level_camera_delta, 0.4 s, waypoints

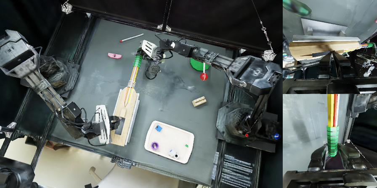R -12 820 411, -69 71 14, -69 -70 15, 30. L -95 799 93, 46 84 30, -11 -28 95, 0. Camera 936, 0 97 25, 100 0 0

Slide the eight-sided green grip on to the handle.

R497500489500500500470 L500500500500500500500
